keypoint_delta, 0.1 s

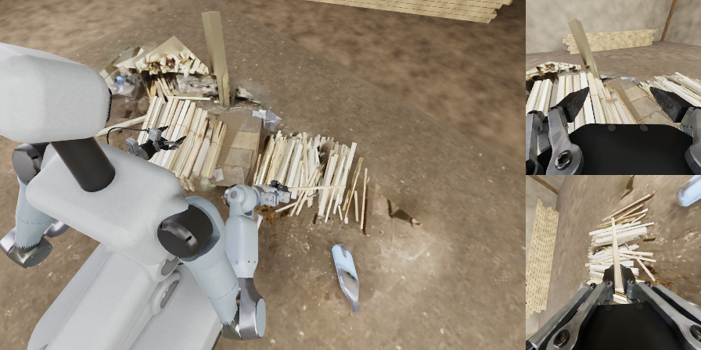R 103 979 511, 59 66 46, -9 62 -78, 12. L -383 894 759, 51 25 82, 85 2 -53, 101. Camera 1290, 0 86 51, 100 0 0

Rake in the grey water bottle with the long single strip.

R478513523493505498499490516
